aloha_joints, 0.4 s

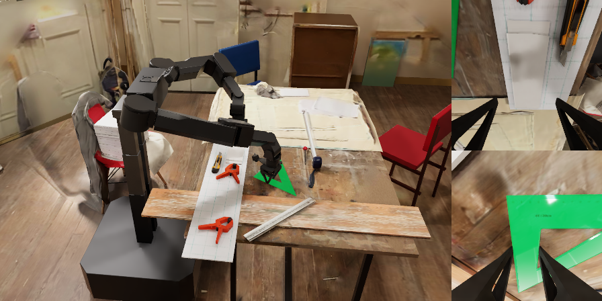R joints -73 -9 114 -29 30 59 -37, 555 -13 13, -1 0 -100, 52 85 0, 44. L joints 76 -48 -102 100 62 -34 -66, 373 218 103, 0 0 -100, -100 2 0, 97. Camera 502 -1548 1223, -9 82 -56, 99 11 0
[1.323, -0.838, -1.772, 1.742, 1.086, -0.590, -1.151, 0.97, -1.276, -0.155, 1.988, -0.499, 0.530, 1.028, -0.646, 0.44]

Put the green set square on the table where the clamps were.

[1.323, -0.838, -1.772, 1.742, 1.086, -0.590, -1.151, 0.98, -1.273, -0.172, 1.991, -0.489, 0.532, 1.036, -0.638, 0.27]
